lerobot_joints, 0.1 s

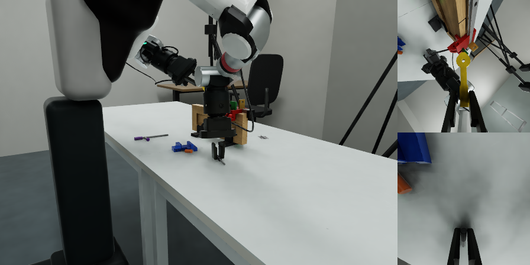R joints -64 -42 81 -97 -48 75 -84, 229 -154 17, 0 1 -100, 98 -21 0, 11. L joints -30 73 -54 -134 -10 11 -99, 263 42 253, 53 -68 -50, 75 11 65, 16. Camera -296 -916 328, 49 83 -25, 86 -51 0
{"right_j1.pos": -64.3, "right_j2.pos": -42.2, "right_j3.pos": 81.2, "right_j4.pos": -97.2, "right_j5.pos": -48.3, "right_j6.pos": 75.4, "right_j7.pos": -83.6, "right_grip.pos": 22, "left_j1.pos": -30.4, "left_j2.pos": 73.2, "left_j3.pos": -53.6, "left_j4.pos": -134.2, "left_j5.pos": -9.9, "left_j6.pos": 10.7, "left_j7.pos": -99.0, "left_grip.pos": 31}

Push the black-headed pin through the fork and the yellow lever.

{"right_j1.pos": -65.0, "right_j2.pos": -44.3, "right_j3.pos": 80.2, "right_j4.pos": -101.7, "right_j5.pos": -48.8, "right_j6.pos": 77.8, "right_j7.pos": -81.4, "right_grip.pos": 1, "left_j1.pos": -30.4, "left_j2.pos": 73.2, "left_j3.pos": -53.6, "left_j4.pos": -134.2, "left_j5.pos": -9.9, "left_j6.pos": 10.7, "left_j7.pos": -99.0, "left_grip.pos": 0}
